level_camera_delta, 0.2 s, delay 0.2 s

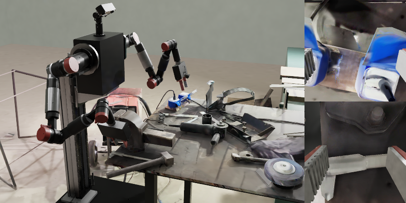R -152 780 1538, 21 87 44, 90 0 -43, 49. L 212 700 2203, 26 96 -11, -36 -1 -93, 70. Camera 847, 0 34 94, 100 0 0

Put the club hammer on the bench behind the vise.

R584483437504548497505 L502499502500500500500
